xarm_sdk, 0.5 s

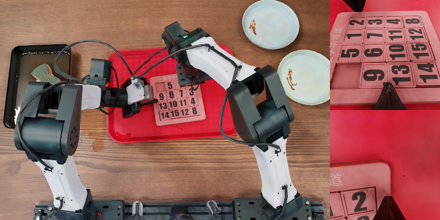R 385 -71 34, 8 -22 -97, 9 -97 23, 0. L 322 67 27, 8 -85 -51, -100 -9 0, 0. Camera 14 28 918, 30 0 -95, -2 -100 -1
right.set_servo_cartesian([385.0, -70.9, 33.6, 166.8, -3.0, 6.2])
right.set_gripper_position(0)
left.set_servo_cartesian([321.9, 67.2, 26.7, 180.0, -59.1, -84.8])
left.set_gripper_position(0)

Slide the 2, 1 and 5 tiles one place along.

right.set_servo_cartesian([379.6, -70.7, 10.5, 165.9, -0.3, 6.8])
left.set_servo_cartesian([318.8, 74.6, 11.4, 177.9, -55.4, -81.6])
